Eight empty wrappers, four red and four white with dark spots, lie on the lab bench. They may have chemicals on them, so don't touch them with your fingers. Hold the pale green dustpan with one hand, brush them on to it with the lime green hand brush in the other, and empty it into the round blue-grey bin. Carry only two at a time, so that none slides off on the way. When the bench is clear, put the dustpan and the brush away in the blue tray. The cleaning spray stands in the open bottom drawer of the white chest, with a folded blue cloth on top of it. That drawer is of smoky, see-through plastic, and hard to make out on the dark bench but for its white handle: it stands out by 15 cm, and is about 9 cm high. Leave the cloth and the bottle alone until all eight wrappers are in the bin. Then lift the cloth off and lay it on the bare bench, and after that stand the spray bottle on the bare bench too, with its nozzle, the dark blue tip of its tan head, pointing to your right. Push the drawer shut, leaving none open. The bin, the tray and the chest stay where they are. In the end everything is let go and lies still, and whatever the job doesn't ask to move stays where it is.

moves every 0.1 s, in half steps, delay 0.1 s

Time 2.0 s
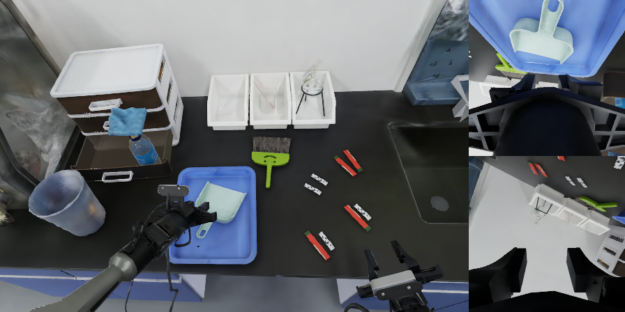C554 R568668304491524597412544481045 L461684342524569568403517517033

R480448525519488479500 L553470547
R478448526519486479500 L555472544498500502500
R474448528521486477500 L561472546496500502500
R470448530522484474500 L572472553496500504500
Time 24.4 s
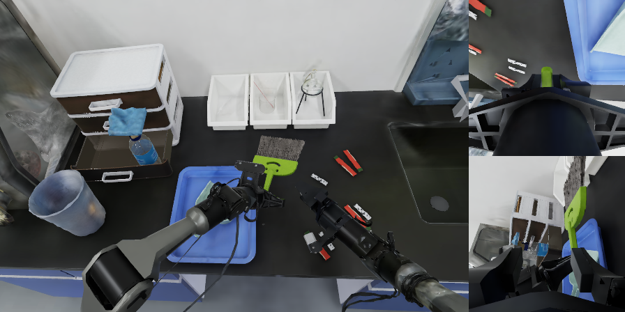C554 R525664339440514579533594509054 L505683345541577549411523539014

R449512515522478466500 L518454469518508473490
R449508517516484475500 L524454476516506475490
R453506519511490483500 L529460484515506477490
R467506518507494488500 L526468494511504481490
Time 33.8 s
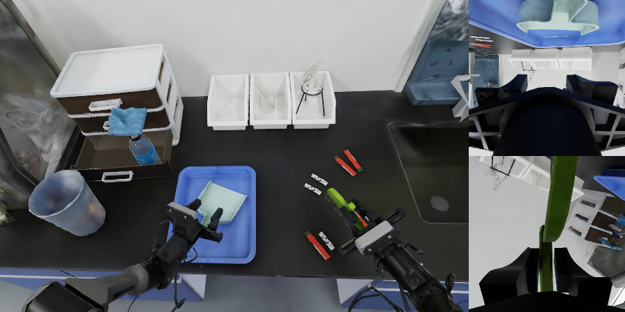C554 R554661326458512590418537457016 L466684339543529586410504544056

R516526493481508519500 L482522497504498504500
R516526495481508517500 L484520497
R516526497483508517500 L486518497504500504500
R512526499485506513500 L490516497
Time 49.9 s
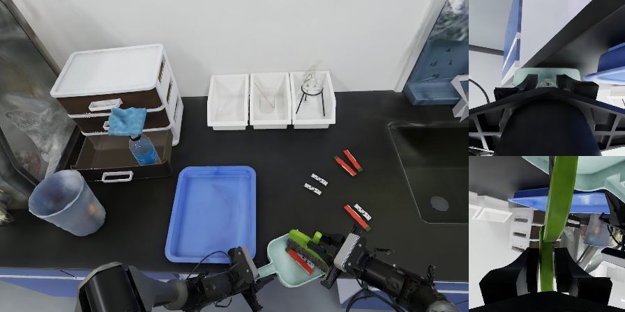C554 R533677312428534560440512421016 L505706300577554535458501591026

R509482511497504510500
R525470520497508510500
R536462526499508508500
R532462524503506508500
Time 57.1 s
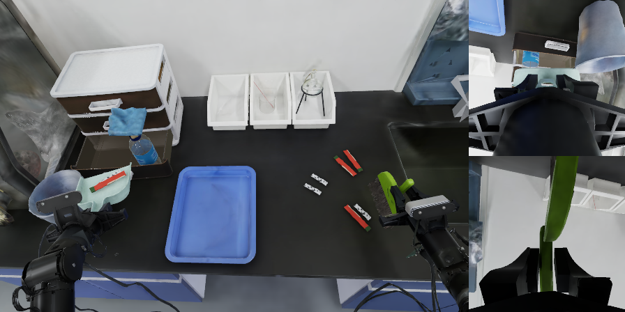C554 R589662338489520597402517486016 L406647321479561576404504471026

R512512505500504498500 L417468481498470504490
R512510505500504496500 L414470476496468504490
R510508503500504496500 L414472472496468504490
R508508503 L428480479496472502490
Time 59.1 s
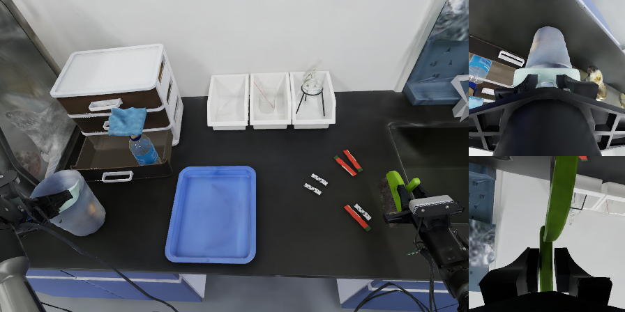C554 R594664340496520598402518493016 L380641316468583546419502441026

L536468500527516518490
L555470506529524520490
R500498500 L573486515527528516490
L584500527521532513490
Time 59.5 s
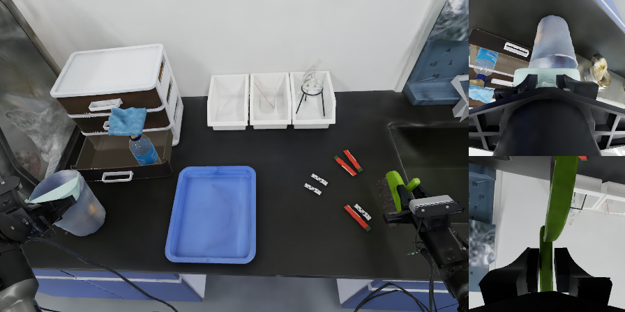C554 R594664340496520598402517492016 L387638315466573559414501449026

L580508529517530509490
R500496500 L578514529514528505490
R500496500 L578520529514528503490
R500496500 L580522529512528503490
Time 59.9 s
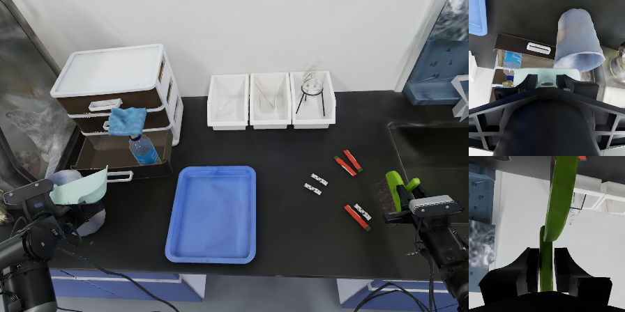C554 R594664340496520598402517492016 L400641319475569568406501465026

R502496500 L562516524510522503490
R502496500 L562516522512522501490
R502496500 L568520524512526503490
R502496500 L578524525514530503490
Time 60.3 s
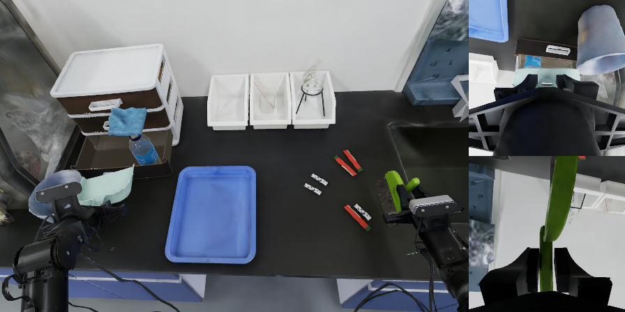C554 R593663340495519598402517492016 L412646322485567573402502478026

L564518522512524501490
L563516520512522501490
R502496502 L569518519514526501490
R500496502 L580524521514528501490
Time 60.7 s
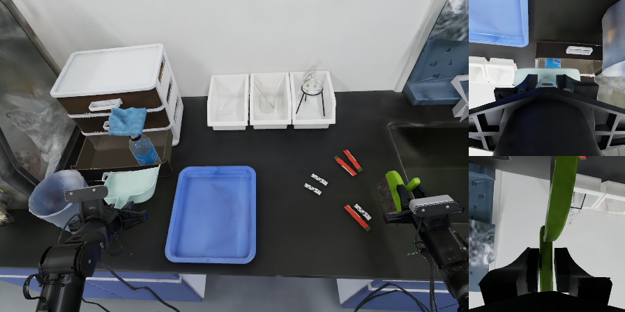C554 R593663339496520598402517492016 L422650324495565576400503491026

L563516518514524501490
L565516518514524499490
L573518517516526501490
L583524517516530501490
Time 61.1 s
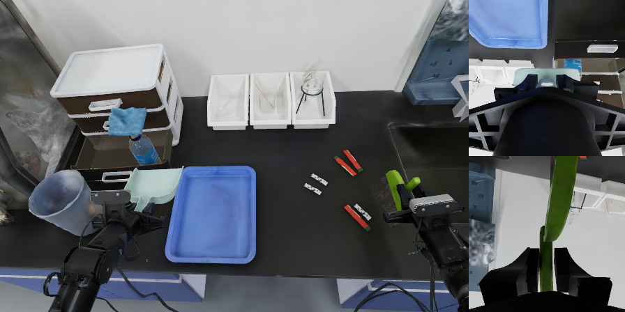C554 R593663340496520598402517492016 L434656326507561579400503506026

L565518516514524499490
L567518516512526499490
L577522515512530501490
L589528514514534501490
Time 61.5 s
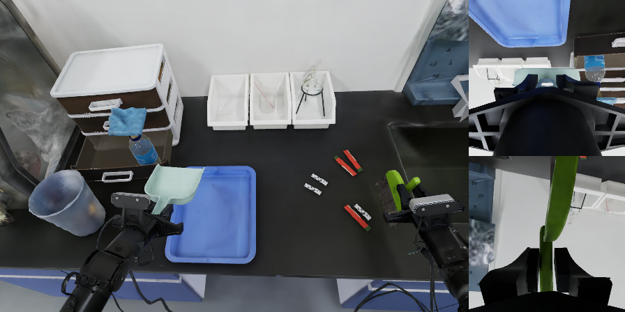C554 R593663340496520598402517492016 L445659327518556581402503520026

L569520511512526501490
L571518509512526499490
L579522509512530499490
L591524508514536497490
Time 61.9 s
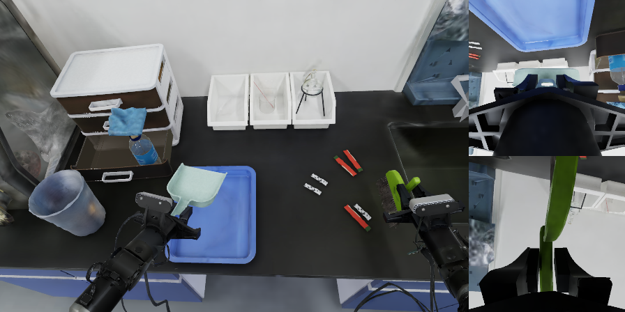C554 R593663340496520598402517492016 L455665329528554579406501533026

L571516505512528497490
L572516503510530497490
R502500500 L580518503510532497490
R502502500 L590522502512536497490
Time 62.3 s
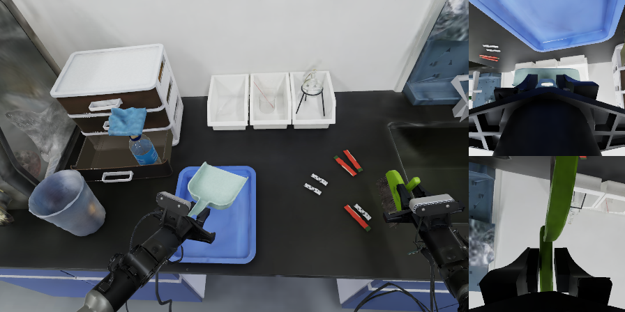C554 R593663340496520598402517492016 L466669330540552576411501546026

L596522502512540495490
L598520502512542495490
L592516498510540493490
L594512498509542491490
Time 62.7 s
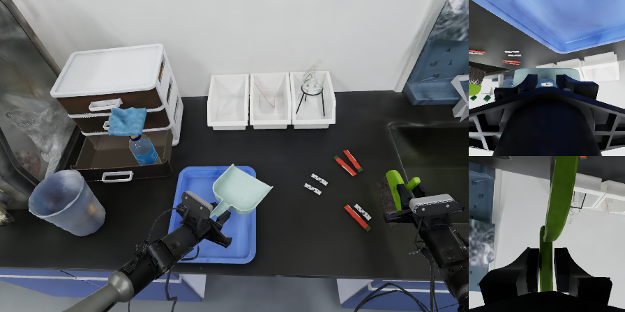C554 R593663340496520598402517492016 L479676331554551567423498563026

L596506502509542489490
L588502500507540489490
R498502500 L588502500507540488490
L590504500505540488490
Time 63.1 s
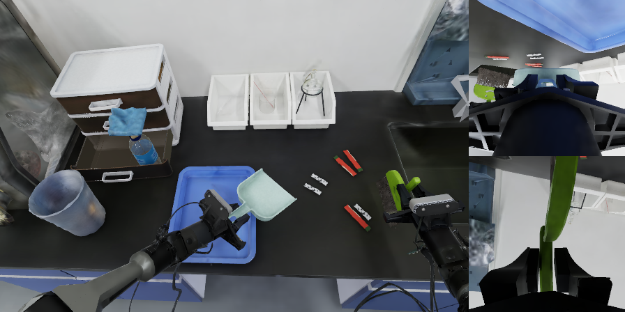C554 R593663340496520598402517492016 L493682332568549554438499579026

L580500501505536488490
R500504500 L580500503505534488490
R500504500 L582502503505536486490
R500504500 L578498503505534486490
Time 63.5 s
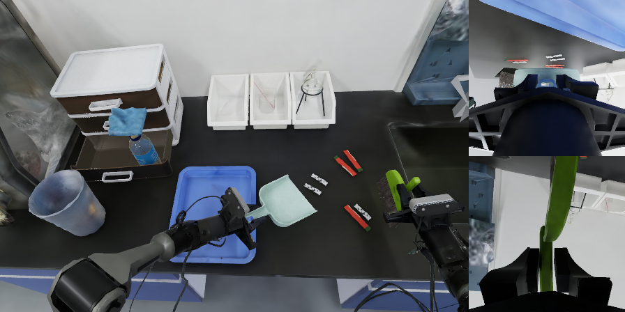C554 R593663340496519598402517492016 L503687333577549541453500588026

R500506500 L580498499505536486490
R500506500 L580494499503534486490
R500506498 L578492497503532486490
R500504498 L558480494503522486490
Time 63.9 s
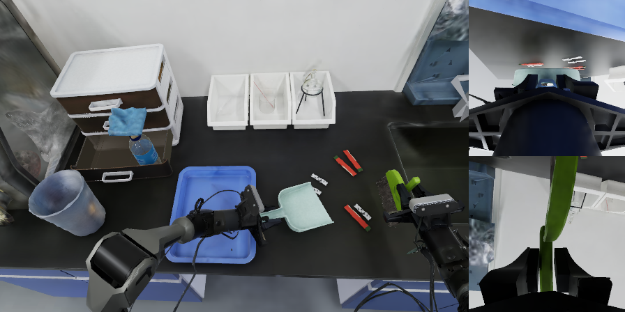C554 R593663340496519598402517492016 L516695335585547523473501596026

R498504498 L550474493503520486490
L546472493503518486490
L546470495503516486490
L540468493503514486490
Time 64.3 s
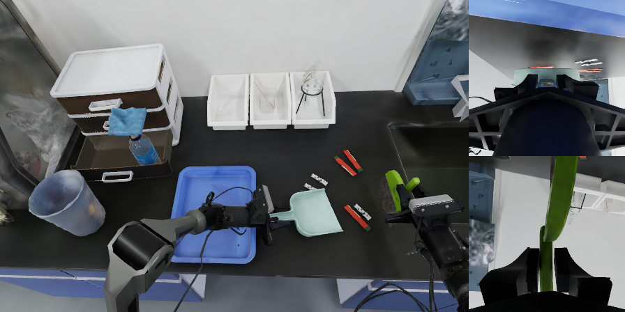C554 R593663340496519598402517492016 L522699335587547514484502599026

R500502500 L536464494503510486490
L532460494505508486490
L530458496505508486490
L530456496505508486490
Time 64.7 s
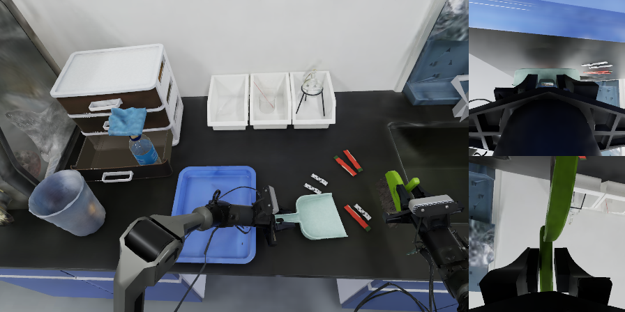C554 R593664340496519598402517492016 L525702335588546508489503599026

L530456496503508486490
L528454494503506486490
L524450494503504486490
L518448495503500488490
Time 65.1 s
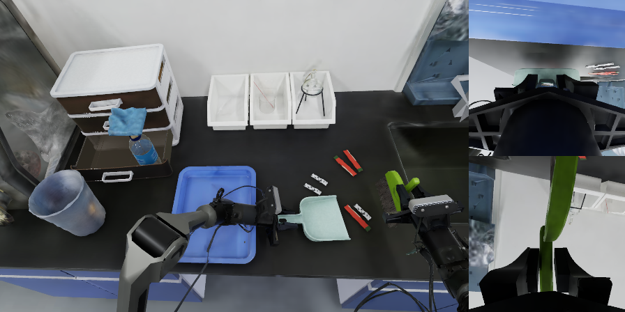C554 R593664340496519598402517492016 L527703335589546505493503600026

L516446497503500488490
L516444497503498488490
L514444497503498486490
L512448499503498488490
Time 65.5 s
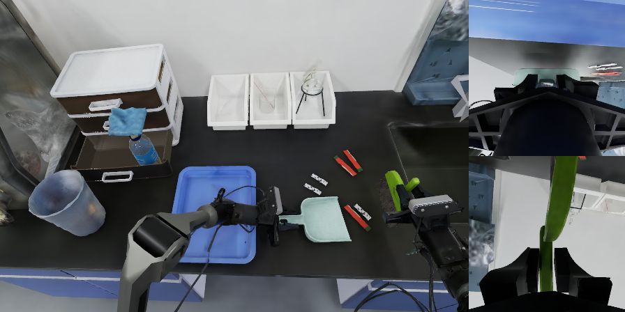C554 R593664340496519598402517492016 L528702334589545504494503600026

L508460499503498490490
L504480500
L500494500
hold
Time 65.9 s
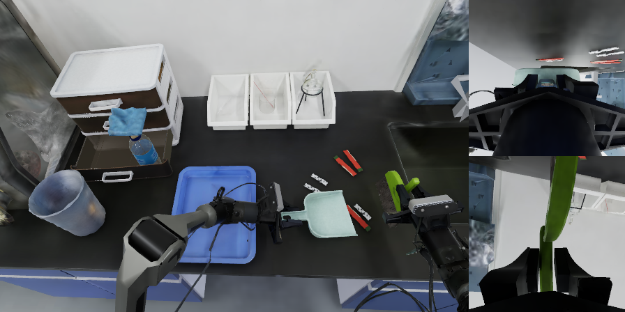C554 R593664340496519598402517492016 L530697335591540506493502600026

hold
hold
hold
hold
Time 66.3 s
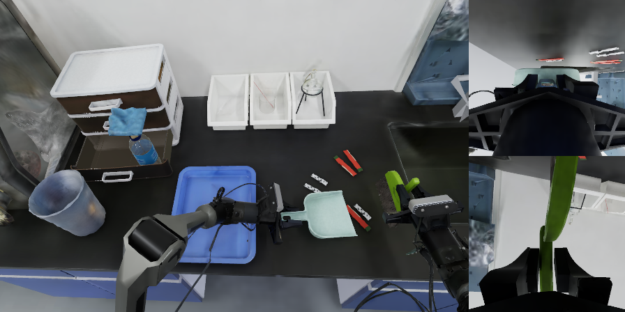C554 R593664340496519598402517492016 L530697334591540506493502600026

hold
R502514502496500502500 L500508500498500504490
R504530504492500505500 L502518498499502508490
R504544506488500507500 L502530500497500514490
R502548506488500507500 L504536502497500518490
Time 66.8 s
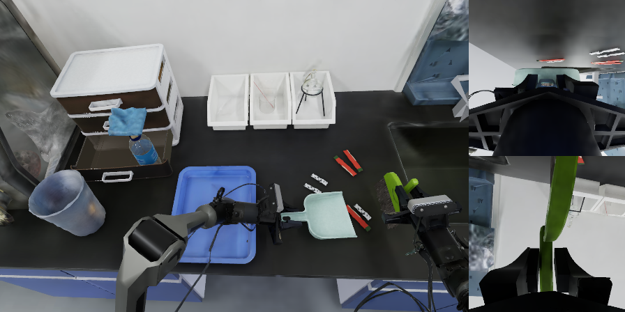C554 R594668340495523597401515491016 L529698334591542505494502600026

R502544504488500507500 L502538504499500518490
R502536504490500505500 L502538506499500516490
R500528502492498505500 L500536506499498514490
R500518502 L500530506499498512490
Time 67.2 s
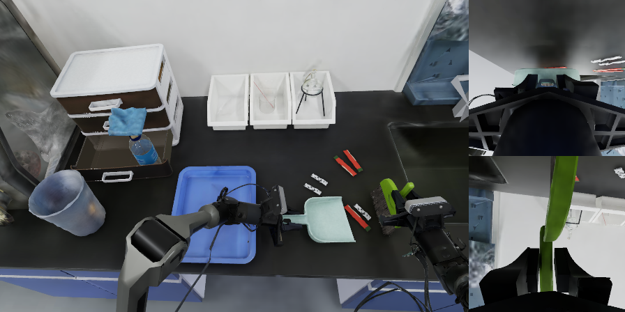C554 R594675341494529596401510491016 L530701333588548504495502600026

R500514502496498502500 L501528508499498510490
R498512500 L501526508499498510490
R500512500496498502500 L501528508499496510490
R500514500 L501528508501496512490
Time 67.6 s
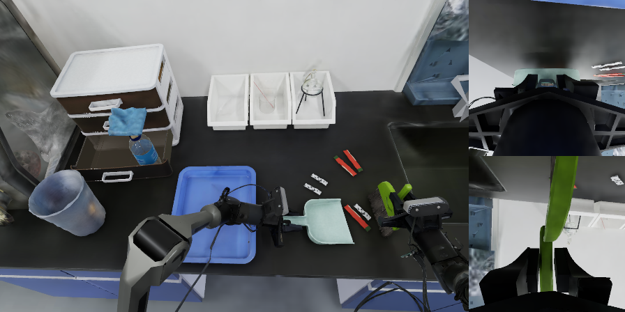C554 R594677341494530595401508491016 L530703333586550503495503600026

R500518500494500502500 L501528510501496512490
R500516498494500500500 L499524510501498510490
R502516498492500501500 L499520510500498506490
R502516498492500499500 L499516510500498506490
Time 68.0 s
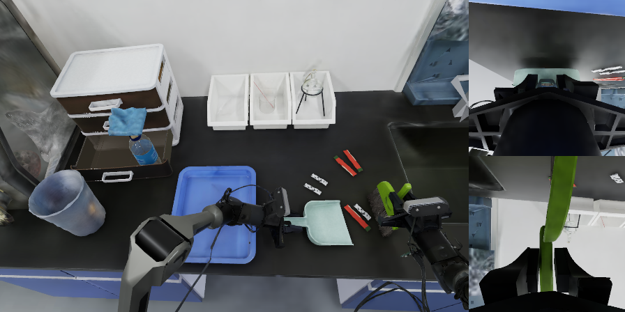C554 R594677342493530595401507490016 L530704333585553504494502600026

R502516498492500499500 L499514510500498506490
R502516498492500499500 L499514510
R502516496492500499500 L499514510
R502514496494500498500 L497512508
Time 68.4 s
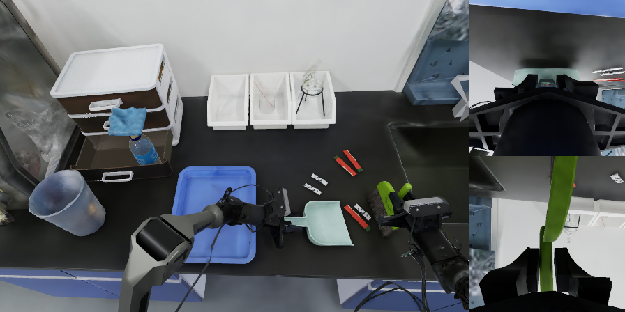C554 R594677342493530595401507491016 L530705333585553503495502600026

R500514496494500498500 L498510506
R500514496 L498504504
R500512496 L498504502
R500512496 L498504500
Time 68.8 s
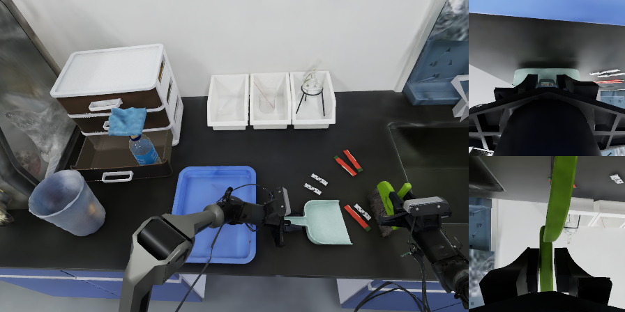C554 R594677342493530595401507490016 L530706334584554504494502600026

R500512496 L498504500
R500512496 L498504500
R500510496 L498504500
R500510496 L498504500
R500510496 L498504500
R500510496 L498504500
R502510496
R502510496
R500510496
R502510496
R502510496
R502510496
R502512494 L500502502
R504512494494504500500
R503512492494508500500 L500502504
R501512490494510500500 L500502506
R495512486496512500500 L500502504
R485510483496512500500 L500502504
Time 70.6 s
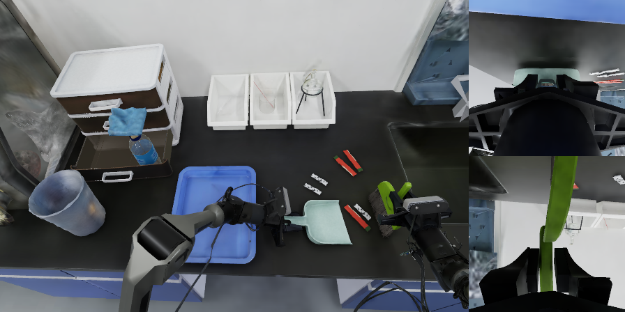C554 R595678342497531595400507494016 L530706335584554504494502600026

R473510482496508500500
R467508482498506502500
R465502484
R461502485
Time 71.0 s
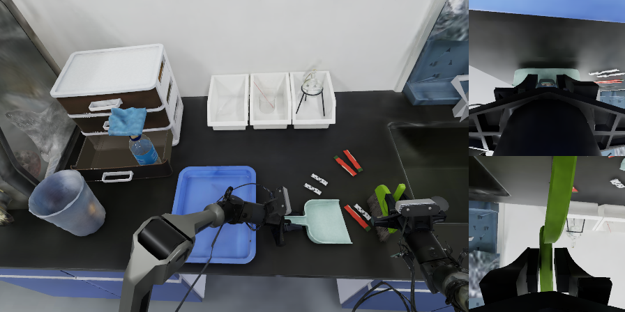C554 R591679341500533595400508497016 L530706335584554504494502600026

R461502485
R459502487
R447500487500490502500
R435498488500480502500
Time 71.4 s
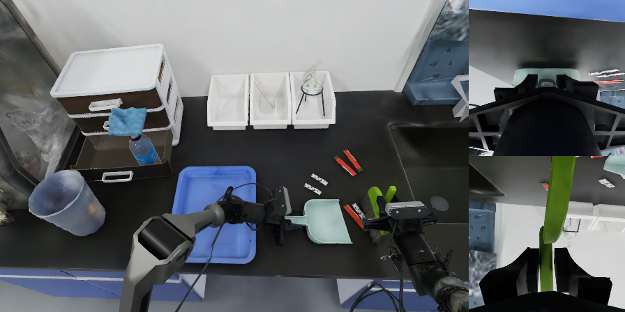C554 R585679339500533595400508498016 L530706335584554504494502600026

R431498487500472500500
R431498487500468502500
R443496488500472502500
R453496489500476504500
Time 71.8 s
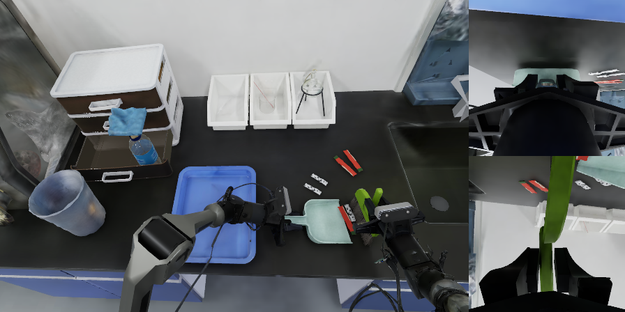C554 R576679338489534593402509485016 L530706335584554504494502600026

R463496490502478506500
R467494490502480506500
R469492492502480506500
R470492494502482506500
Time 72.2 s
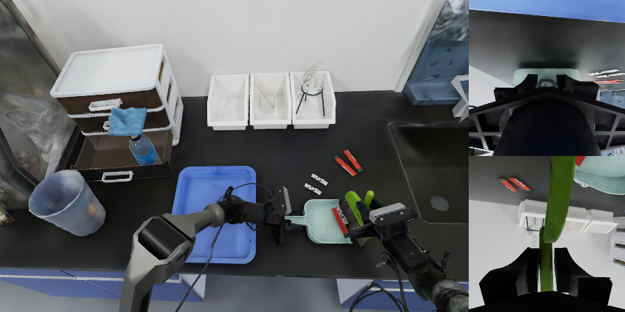C554 R571679337477534591404510472016 L530706335584554504494502600026

R468492494502480506500
R466492494503480508500
R466492494503478508500
R464492494503478508500
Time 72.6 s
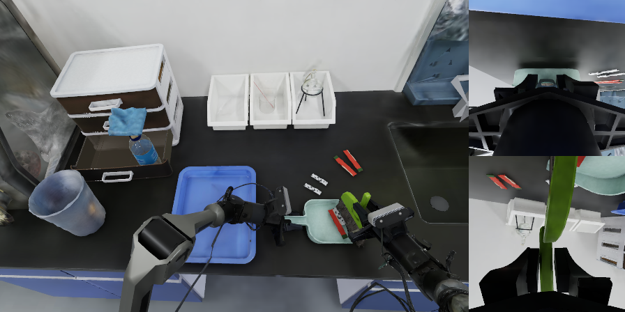C554 R568678336469534589407511464016 L530706335584555504494502600026

R463492492501478508500
R461492493501478510500
R463492492501478510500
R465492492501478510500
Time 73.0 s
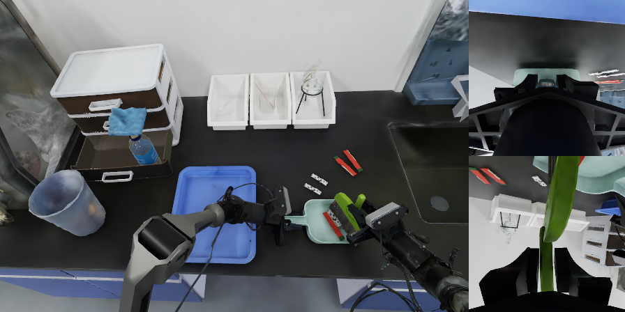C554 R564678335460534585412512454016 L530706335584555504494502600026

R474494496499484510500
R482494501499490510500
R492496503499498512500
R498496504499502512500
